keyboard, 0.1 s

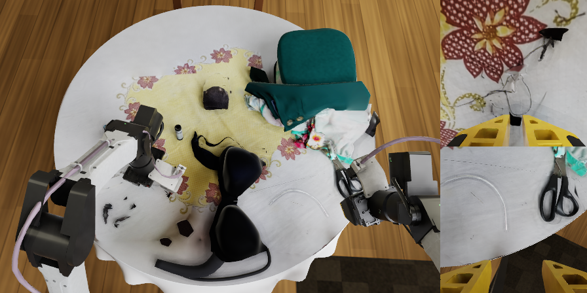R 308 751 239, -16 92 37, 92 0 39, 38. L -177 881 348, 2 100 3, -38 3 -92, 8. Camera 904, 1 90 45, 100 -1 0

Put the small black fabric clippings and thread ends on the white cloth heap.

L> x4
